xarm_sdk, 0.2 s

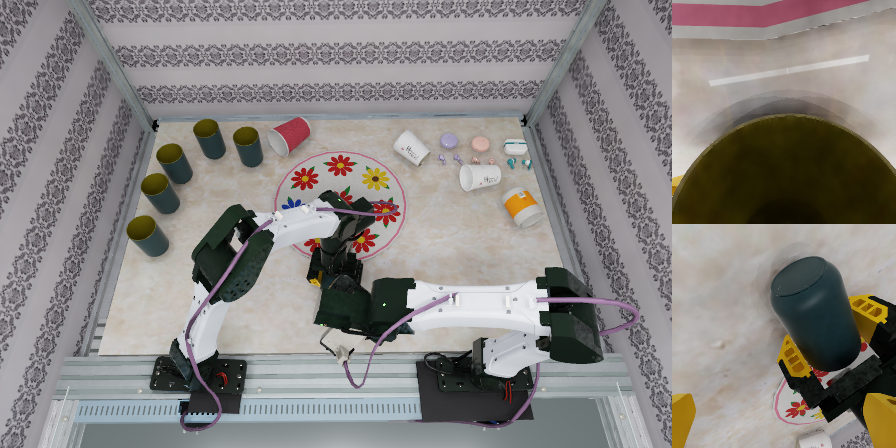R 113 -33 132, 43 14 -89, 52 77 37, 88. L 203 11 28, -28 -3 -96, -15 -99 7, 68. Camera -162 -1 955, 50 1 -87, 0 -100 -1
right.set_servo_cartesian([112.9, -32.9, 132.1, 157.5, 15.2, 140.1])
right.set_gripper_position(803)
left.set_servo_cartesian([203.1, 10.8, 27.5, 175.8, 15.6, -10.0])
left.set_gripper_position(618)

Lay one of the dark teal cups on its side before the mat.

right.set_servo_cartesian([110.8, -9.0, 114.1, 165.8, 22.2, 152.8])
right.set_gripper_position(794)
left.set_servo_cartesian([184.2, 24.9, 5.8, 179.8, 20.6, -7.8])
left.set_gripper_position(850)
